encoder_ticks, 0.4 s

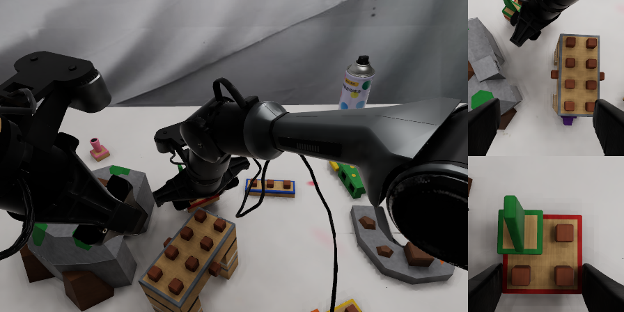R joints 45 131 -103 -10 45 22, 394 67 37, 31 18 -93, 48 -88 -1, 63. L joints -40 70 -58 2 58 -11, 224 130 228, 37 -22 -90, -47 -88 3, 75. Camera 27 -15 471, 73 4 -68, 0 -100 -5
2563,3544,876,1934,2556,2302,63,1596,2848,1390,2066,2713,1921,75

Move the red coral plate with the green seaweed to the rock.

2562,3559,886,1930,2538,2306,51,1596,2848,1390,2066,2713,1921,75
